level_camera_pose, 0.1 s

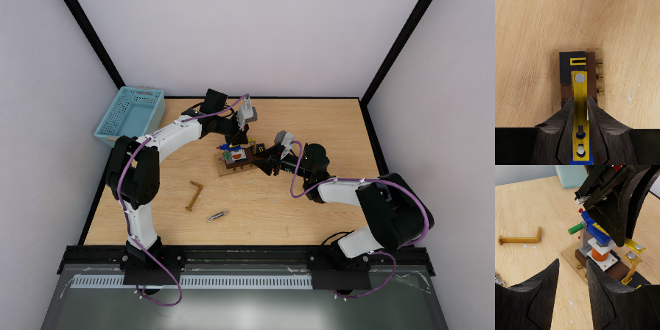R 32 670 416, -92 1 39, 39 2 92, 30. L -3 703 517, 80 58 18, 23 0 -97, 13. Camera 849, 0 86 50, 100 0 0
R508668354408501539539502592030 L499676379580558518523500403013

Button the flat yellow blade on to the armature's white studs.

L501676380580557518523497403000
